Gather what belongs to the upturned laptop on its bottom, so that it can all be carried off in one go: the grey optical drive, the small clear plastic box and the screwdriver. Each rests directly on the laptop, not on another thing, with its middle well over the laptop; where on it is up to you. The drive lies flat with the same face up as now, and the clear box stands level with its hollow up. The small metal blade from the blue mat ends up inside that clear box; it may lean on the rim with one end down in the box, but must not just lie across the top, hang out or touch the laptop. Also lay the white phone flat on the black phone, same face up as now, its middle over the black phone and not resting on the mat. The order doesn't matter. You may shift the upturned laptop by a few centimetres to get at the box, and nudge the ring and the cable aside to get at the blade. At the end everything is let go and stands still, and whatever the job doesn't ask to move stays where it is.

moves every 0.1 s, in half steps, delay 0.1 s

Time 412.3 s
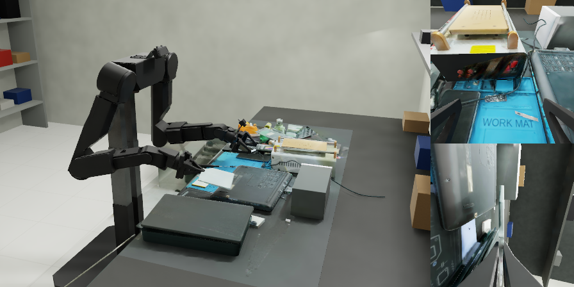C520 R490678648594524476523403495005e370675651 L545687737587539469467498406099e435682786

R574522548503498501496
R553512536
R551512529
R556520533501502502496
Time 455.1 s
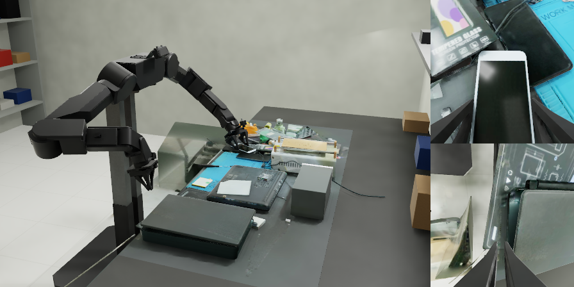C520 R441682618528596492592471474009e359619599 L535705786548572449427500432068e468621850

L501508491498498501460
L500482489
L500456489
L498446465500492500490
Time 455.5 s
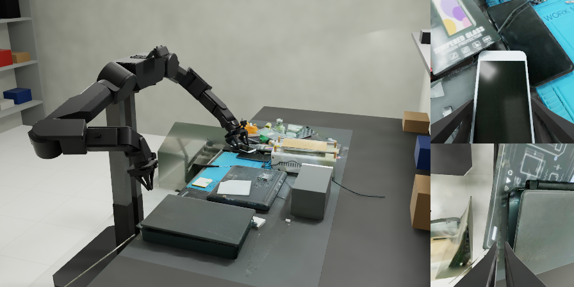C520 R441682618528596492592471474009e359619599 L535704786547573451429498430068e467620850

L502442446501480497490
L493460409492474496490
L483480398490476497490
L481494409487488500490
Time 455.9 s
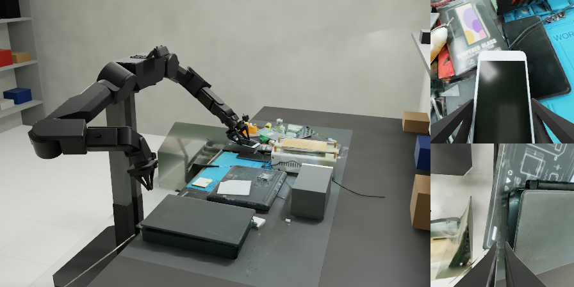C520 R441682618528596492592471474009e359619599 L536698781557575467446504416068e466623849

L492486422489490498490e490570472
L508482444495484493490e493566469
L508480433489484493490
L503480435490490495490
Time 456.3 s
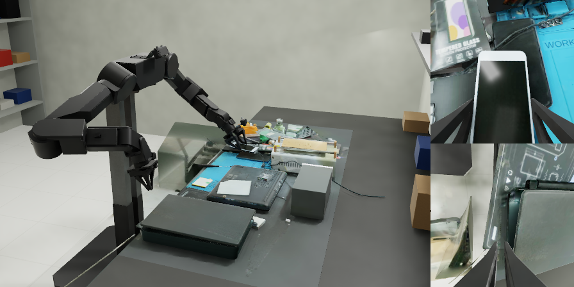C520 R441682618528596492592471474009e359619599 L535699773561574472456502410068e464635844

L503482454492496494490
L506490462494500496490
L508496468496498495490
L509498467494498496490
